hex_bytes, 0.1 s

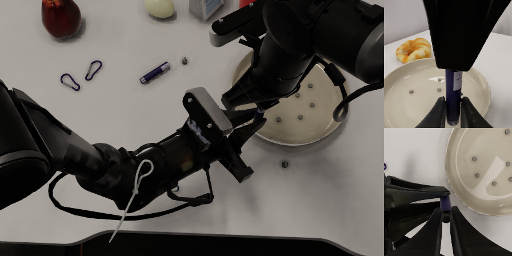R 87 551 294, -6 99 10, 86 0 51, 7. L 80 609 287, 81 25 53, 55 0 -84, 12. Camera 715, -2 91 41, 100 2 0

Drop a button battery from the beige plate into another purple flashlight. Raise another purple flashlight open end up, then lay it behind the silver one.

7FE806803800800800FFF800800800800800800FFF
